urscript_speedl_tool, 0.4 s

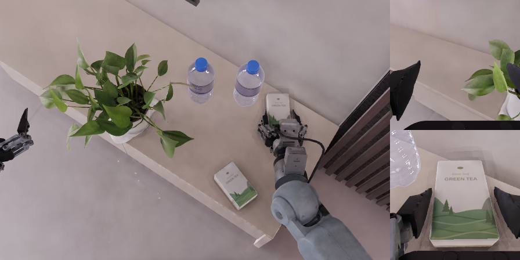R 218 1177 434, 1 47 88, 100 0 -1, 68. L -385 911 346, 6 28 96, 100 0 -6, 92. Camera 1197, 0 95 31, 100 0 0

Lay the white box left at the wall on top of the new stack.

speedl(in_tool([0.002, 0.001, -0.003, 0.00, 0.00, -0.01]), a=5) # right
rq_move(142) # right
speedl(in_tool([0.000, 0.000, 0.000, 0.00, 0.00, 0.00]), a=5) # left
rq_move(0) # left
